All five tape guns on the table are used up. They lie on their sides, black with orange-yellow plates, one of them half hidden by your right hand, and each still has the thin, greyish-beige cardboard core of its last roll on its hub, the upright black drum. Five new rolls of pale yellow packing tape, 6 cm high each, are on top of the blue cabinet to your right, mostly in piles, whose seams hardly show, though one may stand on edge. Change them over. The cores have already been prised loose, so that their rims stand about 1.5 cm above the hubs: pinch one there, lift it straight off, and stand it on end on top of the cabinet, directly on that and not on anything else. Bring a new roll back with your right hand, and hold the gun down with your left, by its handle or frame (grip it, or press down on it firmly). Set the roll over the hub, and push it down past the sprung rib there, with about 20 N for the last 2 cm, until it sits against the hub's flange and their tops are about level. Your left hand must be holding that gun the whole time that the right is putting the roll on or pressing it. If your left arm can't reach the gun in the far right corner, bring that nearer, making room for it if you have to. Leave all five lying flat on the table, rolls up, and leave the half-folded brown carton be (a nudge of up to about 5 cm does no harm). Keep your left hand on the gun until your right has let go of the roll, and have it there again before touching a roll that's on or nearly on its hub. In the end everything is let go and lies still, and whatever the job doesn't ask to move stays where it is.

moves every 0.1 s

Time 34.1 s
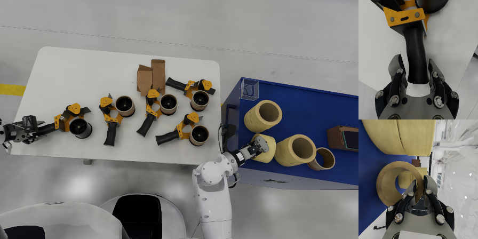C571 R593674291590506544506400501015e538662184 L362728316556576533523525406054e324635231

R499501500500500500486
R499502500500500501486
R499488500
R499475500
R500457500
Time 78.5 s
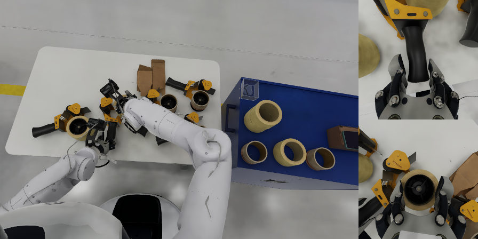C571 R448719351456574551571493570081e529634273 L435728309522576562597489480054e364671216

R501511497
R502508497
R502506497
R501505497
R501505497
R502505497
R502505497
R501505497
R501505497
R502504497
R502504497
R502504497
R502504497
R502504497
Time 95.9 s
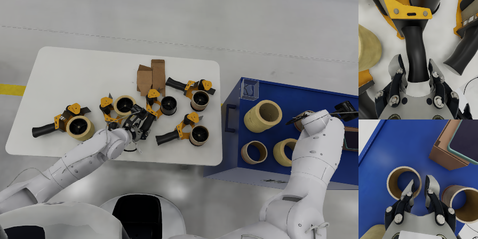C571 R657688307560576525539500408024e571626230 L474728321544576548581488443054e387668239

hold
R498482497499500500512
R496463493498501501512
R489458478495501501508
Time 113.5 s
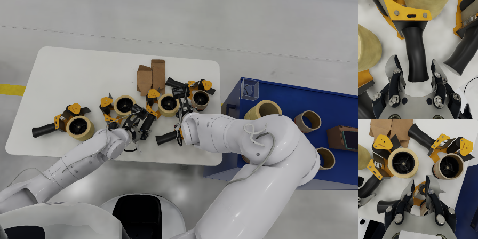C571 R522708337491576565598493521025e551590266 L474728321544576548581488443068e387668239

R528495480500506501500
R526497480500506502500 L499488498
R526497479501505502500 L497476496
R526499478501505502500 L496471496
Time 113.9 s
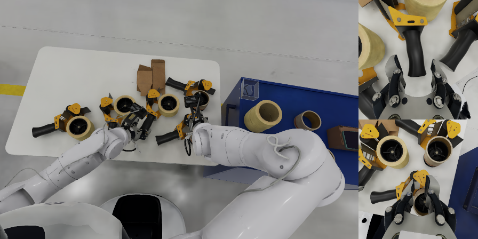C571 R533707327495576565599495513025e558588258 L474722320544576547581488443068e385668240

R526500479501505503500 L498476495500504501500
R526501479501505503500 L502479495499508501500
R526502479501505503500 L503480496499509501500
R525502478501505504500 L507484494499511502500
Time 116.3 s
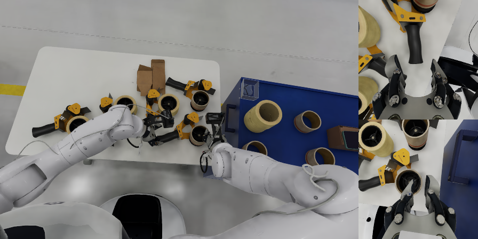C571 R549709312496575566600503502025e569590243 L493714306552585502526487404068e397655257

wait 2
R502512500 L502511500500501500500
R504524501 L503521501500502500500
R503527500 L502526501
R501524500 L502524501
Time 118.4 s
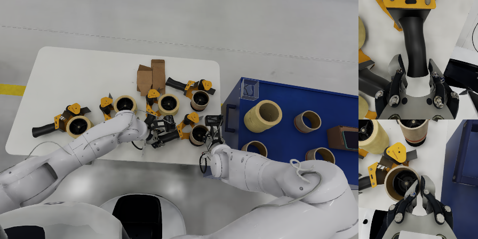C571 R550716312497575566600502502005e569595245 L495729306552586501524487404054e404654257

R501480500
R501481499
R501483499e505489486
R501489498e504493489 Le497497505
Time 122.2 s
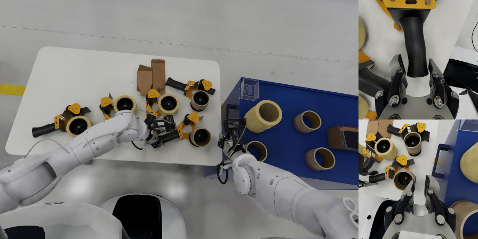C571 R558695305489565575599507509024e571579228 L495728306552585501523487404054e403653258

R489519501504495500500
R492515501503497499500
R493513501503497499500e508523490
R493512500503497500500e507521490
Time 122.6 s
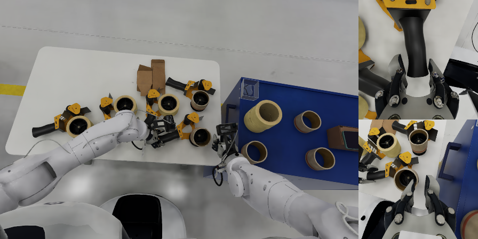C571 R554701305485562577599506515024e575589225 L495728306552585501523487404054e403653258

R496509502503498500500
R497507502
R497506501501499500500
R497506500502498500500
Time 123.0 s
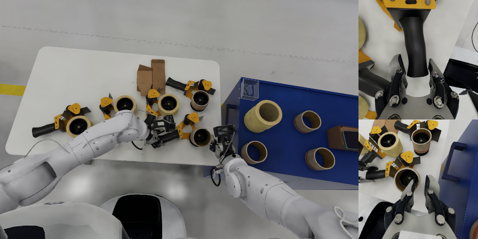C571 R552704306483560578598505518024e576595223 L495728306552585501523487404054e403653258

R498507500502498499500
R498506501
R499503501
hold
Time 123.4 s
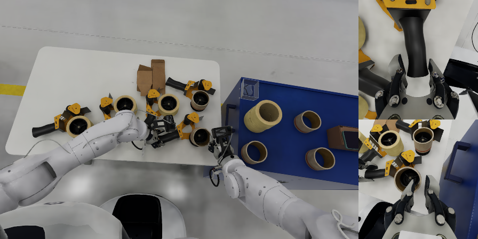C571 R551706306482559579598505519024e577599221 L495728306552585501523487404054e403653258

hold
hold
R500514505500499500500
R498526510
R500526510
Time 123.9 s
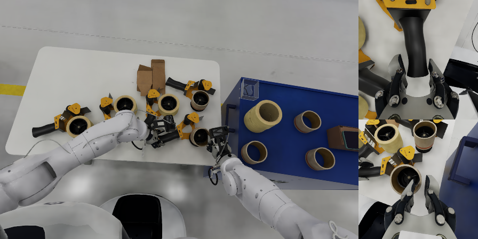C571 R550713308481560578598504521024e577608215 L495728306552585501523487404054e403653258

R500519510
R500509508501501501476
R500502504501501501476
R500499502501500500487
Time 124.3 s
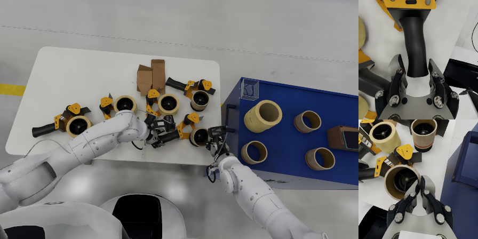C571 R550716310481559579598505520005e576618210 L495728306552585501523487404054e403653258

hold
hold
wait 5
R500495501496500499497
R500491502491500497497
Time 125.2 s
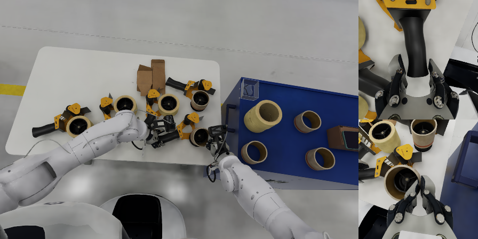C571 R550715310482562576598505520005e576616211 L495728306552585501523486404054e403653258

R499487504488500496497
R498485505487500496497
R497482506486499495497
R496480507485499495497
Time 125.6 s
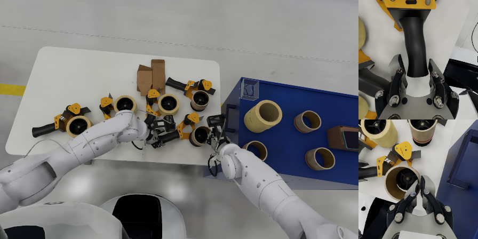C571 R551711310486578561598503518005e577606217 L495728306552585501523486404054e403653258

R496474507490499497497
R497469507494499498497
R499482502497499498497
R499494501
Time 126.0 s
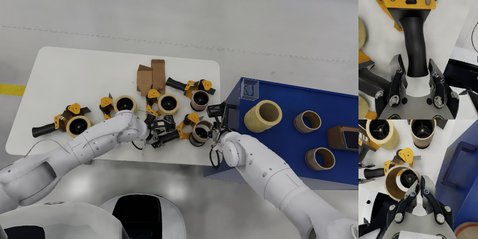C571 R550702313488583555598502519005e577598220 L495728306552585501523486404054e403653258

R499501497
R499501498
R499501498
R499501499
hold
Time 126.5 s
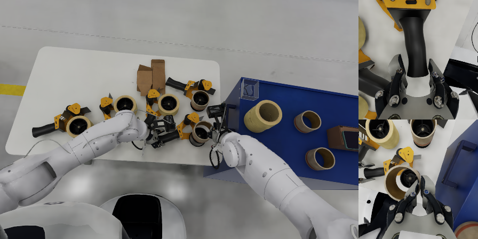C571 R550702312488583555598502519005e576596221 L495728306552585501523486404054e403653258

hold
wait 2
R502480498500503500497
R505460497500506500497
R517450493500508497497
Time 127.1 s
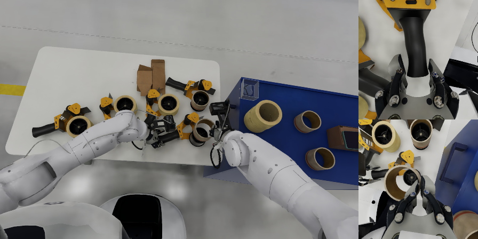C571 R551692311490583555599503512005e574584222 L495728306552585501523486404054e403653258

R525451488500511497497
R535459482500513498497
R540466479501514498497
R539478479500513498497e487475475
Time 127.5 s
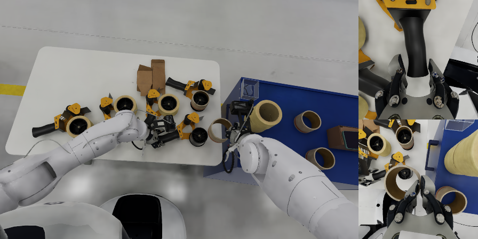C571 R564677303503583555600501494005e566565215 L495728306552585501523486404054e403653258

R534485481500512499497e491485479
R532488482500511500497
R520492490500506499497
R522493491500507499497
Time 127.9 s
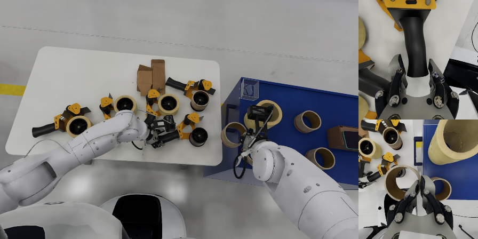C571 R574673297510583554598500482005e563560209 L495728306552585501523486404054e403653258

R529492487501510499497
R536491485501511499497
R522494491500507500497
R523494491500508499497
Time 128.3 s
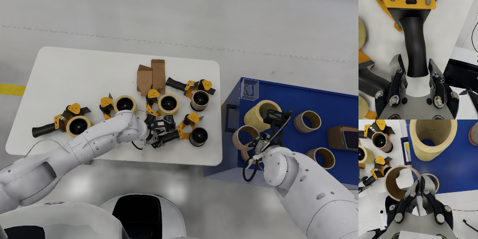C571 R584671291517583553595500470005e561558207 L495728306552585501523486404054e403653258

R529494489500510500497
R538493486500512499497
R524495492500507499497
R523496492500507499497e501503493
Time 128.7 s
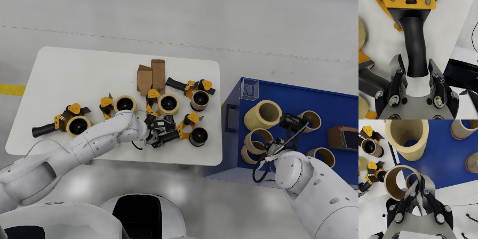C571 R595669287524583550591499458005e560557205 L495728306552585501523486404054e403653258

R530496490501511500497e503504492
R538496488501513500497
R523498493500507500497
R523500493500508500497
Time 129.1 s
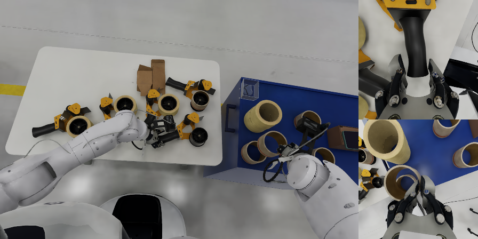C571 R605668282530583547585499447005e561558203 L495728306552585501523487404054e403653258

R530503491500512500497
R536503489500513500497
R532511490500513500497
R529517491500513500497
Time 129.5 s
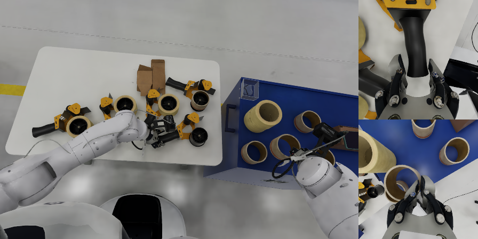C571 R618671278538583541574499432005e563562204 L495728306552585501523487404054e403653258

R523518492500511501497
R517511495500507500497
R510512497500505500497
R505514498500504500497
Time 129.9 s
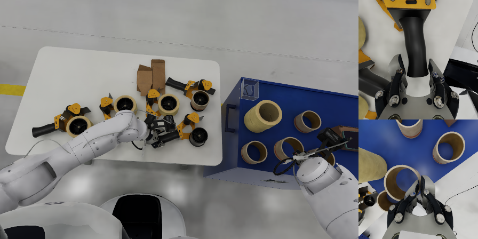C571 R623676276542583537567500426005e567566206 L495728306552585501523487404054e403653258

R504514498500504500497
R504511498500503500497
R504509499
R503508498500502500497
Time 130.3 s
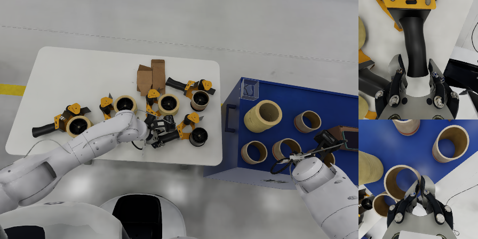C571 R624681276542583536564500424005e569570207 L495728306552585501523487404054e403653258

R503507498500503500497
R503507498
R504507499500502500497
R503504499e503506497
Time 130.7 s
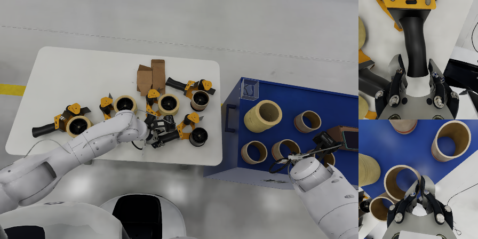C571 R624683275543583534562500422005e570572207 L495728306552585501523487404054e403653258

R502502499
hold
hold
hold
hold
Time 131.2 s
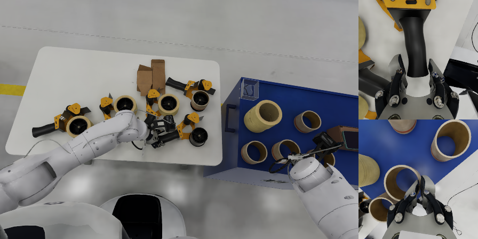C571 R624684275543583534562500422005e570573207 L495728306552585501523487404054e403653258

hold
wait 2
R500507500
R500515500501500500497
R500518499
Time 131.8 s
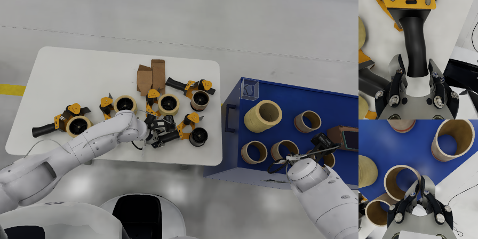C571 R625687275544583535562500421005e571575207 L495728306552585501523487404054e403653258

R500516499
R500508500500500500521
R499502500500500500521
R500500500500500500516
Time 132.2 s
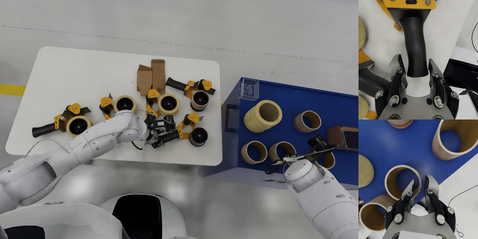C571 R625690275543583535562500421023e572577208 L495728306552585501523487404054e403653258

hold
hold
hold
hold
R498484504502500499512
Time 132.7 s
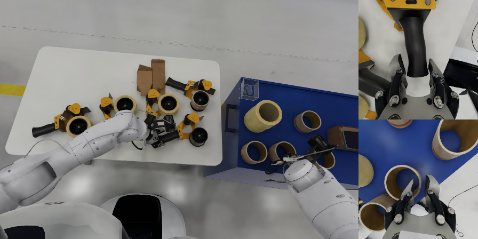C571 R625689275544583535562500421026e572576208 L495728306552585501523487404054e403653258

R497467507503499497512
R491459522506498495508
R483461534507498494500
R476466542507497496500
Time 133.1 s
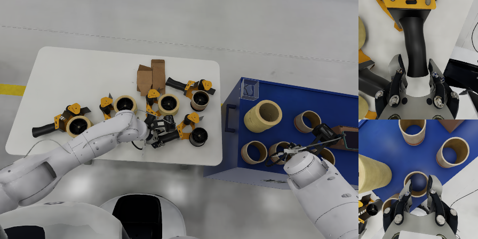C571 R621675284549577541563501423036e569571206 L495728306552585501523487404054e403653258

R476468544506497497500
R478477540504497499500
R479486535503497501500
R484491528
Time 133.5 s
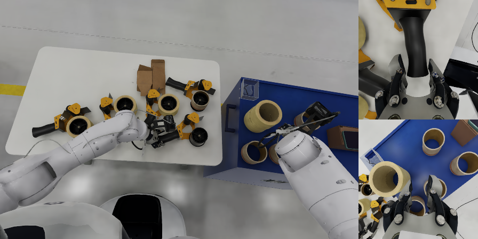C571 R614667299549574546566504425036e571573207 L495728306552585501523487404054e403653258

R489493521
R491496518501499501500e505512503
R492497515e505512503
R493497514501499501500
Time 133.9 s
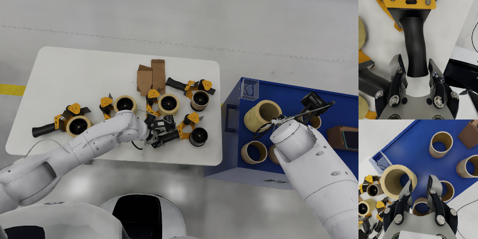C571 R610665306547574547567505425036e573578209 L495728306552585501523487404054e403653258

R494497512
R496499508
R496499507
R497499507500499501500
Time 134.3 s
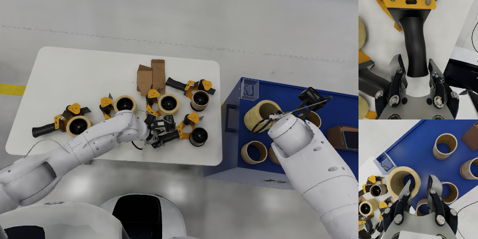C571 R609665309547575547567505426036e573580210 L495728306552585501523487404054e403653258

R496499507
R496499508
R497499505
hold
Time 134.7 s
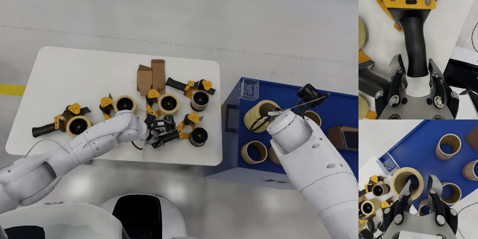C571 R608664312546575548568506426036e574581212 L495728306552585501523487404054e403653258

hold
hold
R500514499
R500527499
R499524497
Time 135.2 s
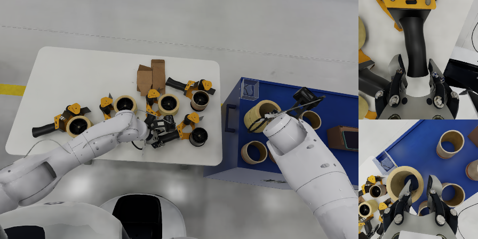C571 R608670311546575548567506426036e575584212 L495728306552585501523487404054e403653258

R499520499
R500519501
R498517499
R499507499500500500465
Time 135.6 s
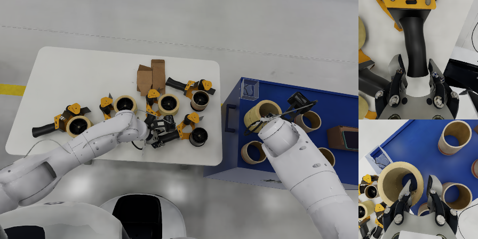C571 R607676311546575548567506426030e576588214 L495728306552585501523487404054e403653258

R500501500501500500465
R500501500501500500477
R500501500500499500486
R499501500500499500486
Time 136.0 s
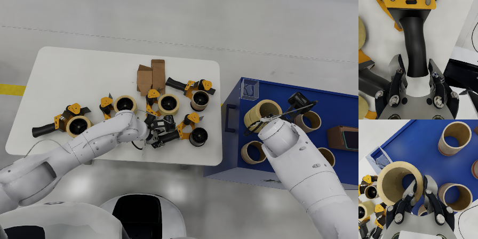C571 R608676311546574549568506427015e576588213 L495728306552585501523487404054e403653258

R499501500500500501486
R499494499
R499486499
R500479501
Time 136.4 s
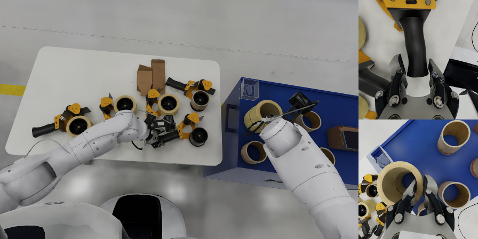C571 R607674310545575548567506426015e575586213 L495728306552585501523487404054e403653258

R501477503
R501484504
R501492503
R500496502
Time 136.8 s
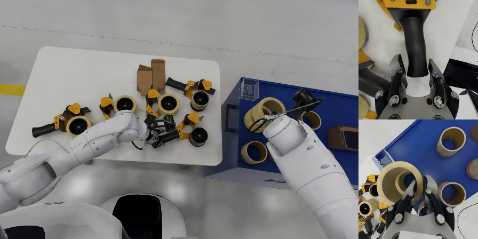C571 R607670311545575548567506426015e575584212 L495728306552585501523487404054e403653258

R501496502
R501496502
R501496502
R501497501
R500498501
hold
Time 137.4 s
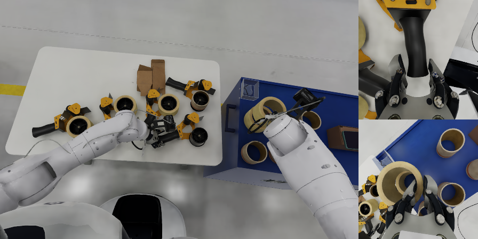C571 R607669311546575548567506426015e574583212 L495728306552585501523487404054e403653258

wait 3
R485499499500494499490
R470498499500489499490
R466500497500489500490
R467501497500489500490
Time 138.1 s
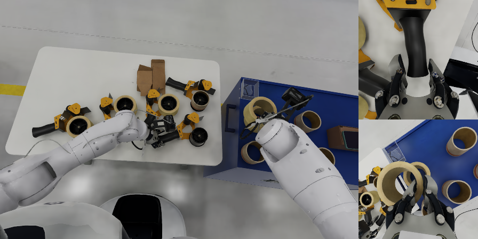C571 R597669312540574555577506436015e573580211 L495728306552585501523487404054e403653258

R465502497499487499490
R463503497499486499490
R464507496499486500490
R464510496499487500490
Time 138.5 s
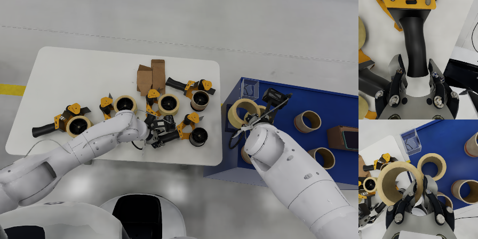C571 R582670312529574561588505452015e572577210 L495728306552585501523487404054e403653258

R466511496499487500490
R466514496499487500490
R467516496498487500490
R466518496498487501490
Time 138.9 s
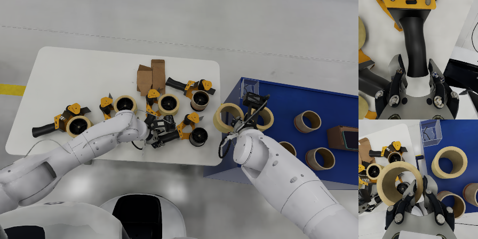C571 R569674312518574565595504470015e573578212 L495728306552585501523487404054e403653258

R468521497499487501490
R470525497499487501490
R470527497498487501490
R482517498499492501490
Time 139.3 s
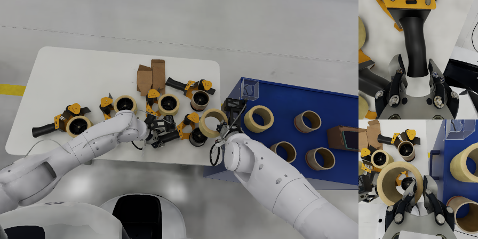C571 R557683312505575566599504487015e574583215 L495728306552585501523487404054e403653258

R489521498499494501490
R489529499499492500490e507528503
R487534497498492501490e507532503
R490527497499494501490
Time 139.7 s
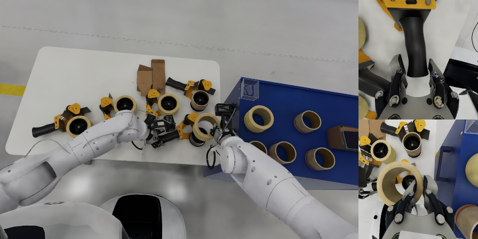C571 R553693312498575566600504498015e576592216 L495728306552585501523487404054e403653258

R495522498499496500490
R497519499499497501490
R498516499499498501490
R499513499499498500490
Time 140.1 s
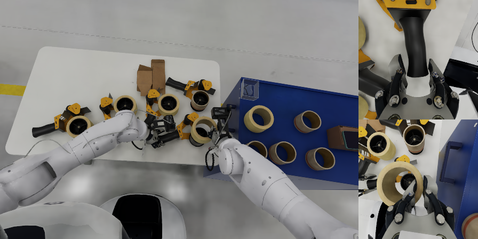C571 R552700312495576565600504503015e577599216 L495728306552585501523487404054e403653258

R498511499
R499510499500498501490
R499509499
R500509498
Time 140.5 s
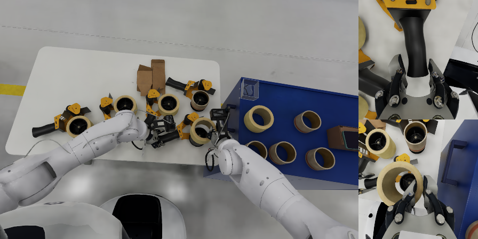C571 R551703313494575566600504505015e577602216 L495728306552585501523487404054e403653258

R499510498499499500490
R500508498
R500505498
R499502498
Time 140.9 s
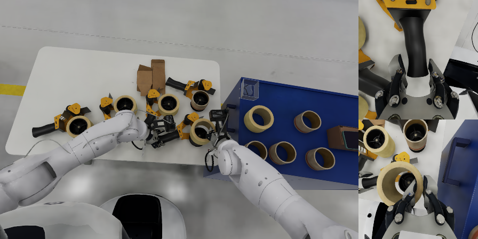C571 R551705313493576565600504506015e577604216 L495728306552585501523487404054e403653258

R499502498
R499502499
R499502499
R500501499
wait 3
R499509500500499500490
R498518500500498499490
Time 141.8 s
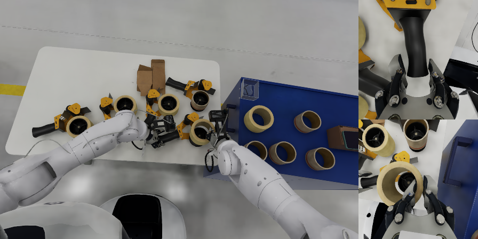C571 R551707313493576565600503507015e577606216 L495728306552585501523487404054e403653258

R498520500
R499518500
R500521500
R499525499
